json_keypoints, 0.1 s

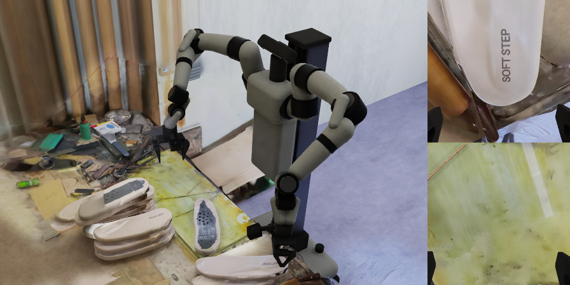R 391 -159 114, 10 19 -98, 97 -25 5, 89. L 316 433 94, 0 0 -100, -53 -85 0, 89. Base. Camera 1058 1251 1250, -43 -71 -56, -85 52 0
{"right": {"points": [380.0, -181.7, 231.5, 338.8, -145.3, 111.8, 444.1, -172.0, 116.8]}, "left": {"points": [315.9, 433.4, 214.0, 287.4, 387.1, 93.9, 345.5, 479.7, 94.2]}, "base": [0.0, 0.0, 0.000]}

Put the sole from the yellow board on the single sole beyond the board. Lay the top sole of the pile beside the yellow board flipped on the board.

{"right": {"points": [375.9, -170.6, 229.9, 336.0, -131.7, 110.2, 441.7, -161.3, 115.9]}, "left": {"points": [316.0, 433.4, 214.0, 287.4, 387.1, 93.9, 345.4, 479.7, 94.1]}, "base": [-0.1, 0.0, -0.001]}
